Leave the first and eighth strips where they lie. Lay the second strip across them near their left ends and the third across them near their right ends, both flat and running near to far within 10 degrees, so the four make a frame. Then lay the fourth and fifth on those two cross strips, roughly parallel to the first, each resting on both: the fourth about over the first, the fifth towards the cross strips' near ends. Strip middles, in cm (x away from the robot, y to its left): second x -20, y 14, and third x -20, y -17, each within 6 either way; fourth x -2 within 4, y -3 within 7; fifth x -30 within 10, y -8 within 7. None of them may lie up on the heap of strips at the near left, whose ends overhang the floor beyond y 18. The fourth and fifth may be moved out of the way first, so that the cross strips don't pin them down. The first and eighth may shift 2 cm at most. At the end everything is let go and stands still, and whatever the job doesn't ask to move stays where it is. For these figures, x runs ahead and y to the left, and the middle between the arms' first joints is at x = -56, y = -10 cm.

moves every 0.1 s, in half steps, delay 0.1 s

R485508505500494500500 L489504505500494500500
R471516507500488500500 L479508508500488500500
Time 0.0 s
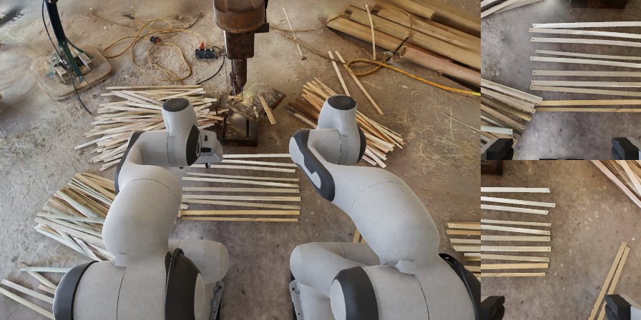C558 R562707377502600498600498498078e561620264 L457709378502600496600498501078e456620266

R438536516500476500500 L458518518500474500500
R411554523500464502500 L437528528500464502500
R380578532500452502500 L416538538500452502500
R362594536498444504500 L403546544500444502500
R347604541498438504460 L392550551498438504500
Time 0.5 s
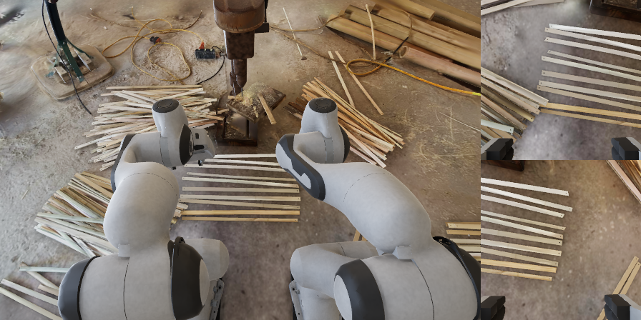C558 R547714380503600500598497519078e562618272 L447713381503600498597497522078e458618272

R341610542496436504460 L386554555498434504500
R336610547496434504461 L384556556498432504500
R334610553496434504482 L383558558498430504500
R333610555496434504500 L383558558496430504500
R331612557494432503500 L381558558496432504500
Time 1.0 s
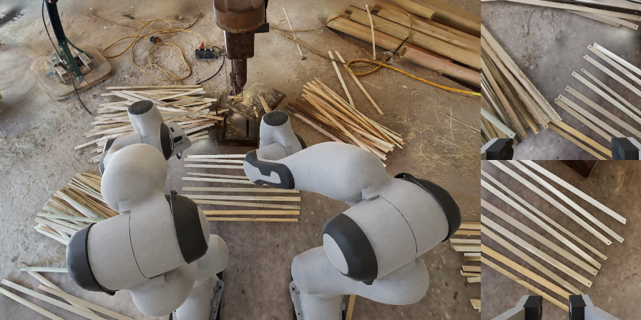C558 R518731386502600501582498557022e557615296 L427721389503600500579498561078e456615288

R333614559496432502500 L381558560496432504500
R333616561496432502500 L381558560498432504500
R331618561496432502500 L381560560498430504500
R331618561496432502500 L381560558498430504500
R333616559498432502500 L383560558498432502500
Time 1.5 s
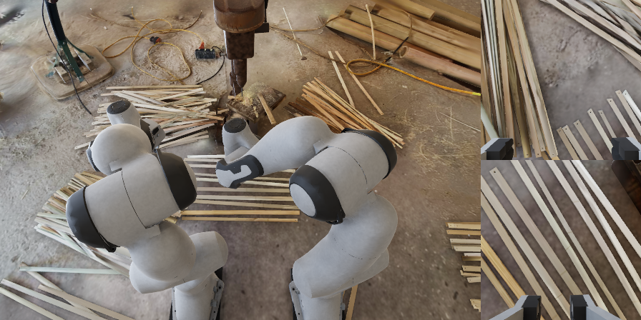C558 R488748393502600500552499586022e544622323 L406729398501600500547499589078e450615307

R335616557498434504500 L387558559498434502500
R350606555498440504500 L398554556500440502500
R362598550498446502500 L406552553500444500500
R391580543500456502500 L427544543500456500500
R414564535500466500500 L442536534500464500500
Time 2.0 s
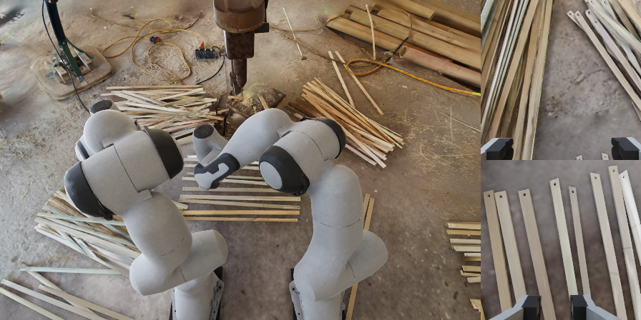C558 R462764400500600500519500598022e532637342 L388737405500600500512500599078e442619322

R447556527500478500500 L463524524500476500500
R472554519498486498500 L480516518500486500500
R489550513498492498500 L491510511502492500500
R495546510500494498500 L495508508
R497536508500494498500 L495508506
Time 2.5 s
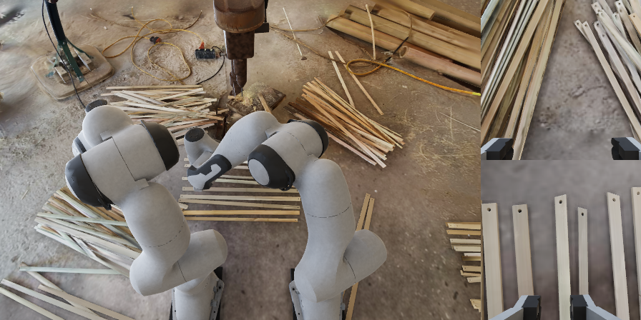C558 R456772403499600499511501599023e527645348 L384739408500600499504501600078e440622328

R495528508 L497508506
R495520508 L498508504
R495516508 L498506504
R495512506 L498504502
R495512506
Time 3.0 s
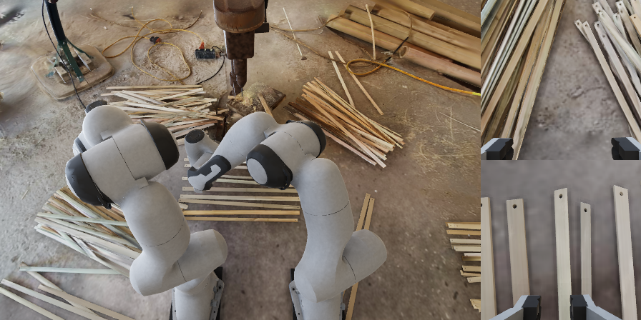C558 R456774403500600498511502599023e526647350 L383740408500600500502500600078e439622328

R495512506
R495512506
R498510504
R498506502
hold
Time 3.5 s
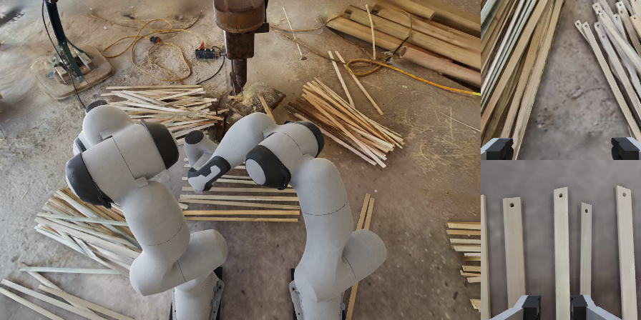C558 R456776403500600499509501600023e525648350 L383740409500600500502500600078e439623329

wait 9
R500502496
R501508492500504500500
R501520492
R503530494
R503534494
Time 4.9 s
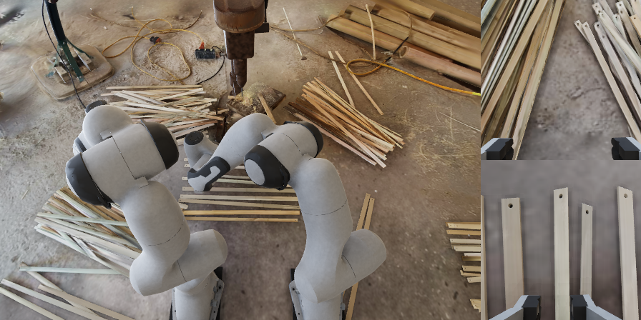C558 R455777403500600500508500600023e525649350 L383740409500600500502500600078e439623329

R503534494
R500528496
R498522498
R498516500
R496514502
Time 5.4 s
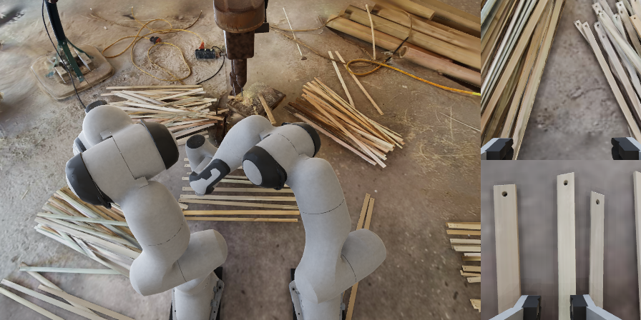C558 R456781403500600499508501600023e524651351 L383740409500600500502500600078e439623329

R496514502
R496514502
R496512502
R496510504
R496510504
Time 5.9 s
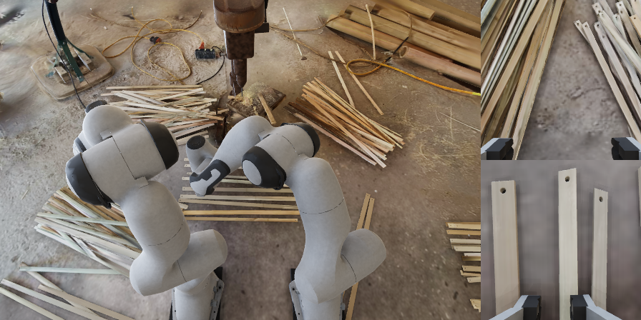C558 R456782402500600499508501600023e523651351 L383740409500600500502500600078e439622329

R496510504
R496510504
R496510502
R496510502
R496508502
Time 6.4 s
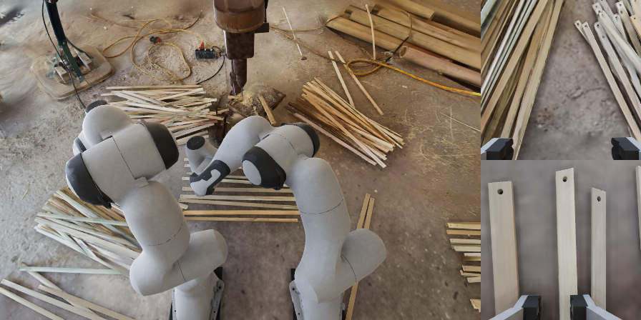C558 R456782402500600500510500599023e523651351 L383740409500600500502500600078e439622328

R496508502
R496508502
R496508502
R496508502
R496508502
R498506504
R497504506
R497504510
R497504512
R499504512
R501504510
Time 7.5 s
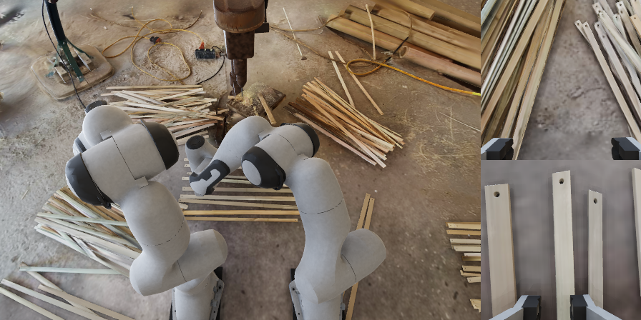C558 R456782404500600500511500599023e523652352 L383740408500600500502500600078e439622328

R501506506
R502504502
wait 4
R502498500
hold
hold
hold
R502496500498498500477
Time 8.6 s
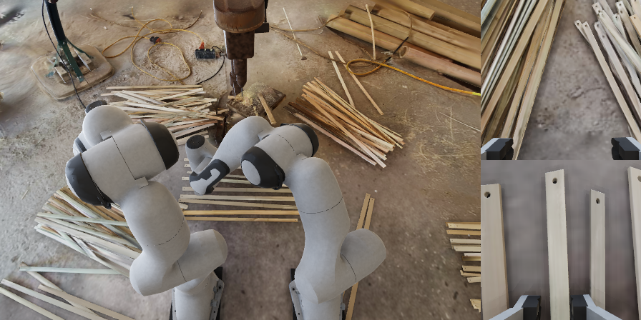C558 R455783404500600500511500599023e523653352 L383740408500600500502500600078e439622328

R502496500498498500477
R504498500498498500486
R504496498500500500486
R502496498500500500486
R502480498
